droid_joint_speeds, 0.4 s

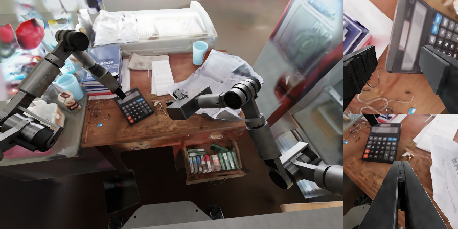R joints 137 -96 -91 -99 16 84 -2, 561 -46 116, 51 48 -71, 63 -78 -8, 0. L joints 14 89 -81 -49 -34 94 11, 690 185 57, 5 -30 -95, -72 -67 18, 59. Base. Head -5 57. Camera 174 -6 639, 54 -7 -84, -9 -100 2

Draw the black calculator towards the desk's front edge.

[0.51, -0.10, -0.57, 0.95, -0.14, -0.56, 0.53, 0.99, 0.00, 0.00, 0.00, 0.00, 0.00, 0.00, 0.00, 0.19, 0.000, 0.000, 0.000, 0.00, 0.00]
